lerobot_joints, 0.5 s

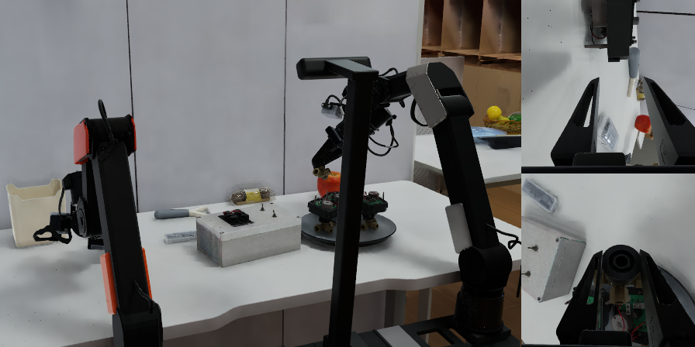R joints 4 115 -98 38 37 -5, 432 -196 149, 40 62 -67, 46 -77 -44, 30. L joints 4 115 -31 -60 -27 -78, 443 295 49, 85 -37 -38, 33 -18 93, 36. Camera -902 494 528, 89 -36 -26, -38 -93 0
{"right_j1.pos": 4.4, "right_j2.pos": 115.4, "right_j3.pos": -97.9, "right_j4.pos": 38.3, "right_j5.pos": 36.5, "right_j6.pos": -5.2, "right_grip.pos": 32, "left_j1.pos": 4.1, "left_j2.pos": 115.0, "left_j3.pos": -31.3, "left_j4.pos": -60.1, "left_j5.pos": -26.8, "left_j6.pos": -77.6, "left_grip.pos": 39}

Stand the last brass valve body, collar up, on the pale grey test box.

{"right_j1.pos": 9.8, "right_j2.pos": 115.4, "right_j3.pos": -93.4, "right_j4.pos": 29.5, "right_j5.pos": 45.2, "right_j6.pos": -18.6, "right_grip.pos": 18, "left_j1.pos": 4.1, "left_j2.pos": 115.0, "left_j3.pos": -31.3, "left_j4.pos": -60.1, "left_j5.pos": -26.8, "left_j6.pos": -77.6, "left_grip.pos": 39}
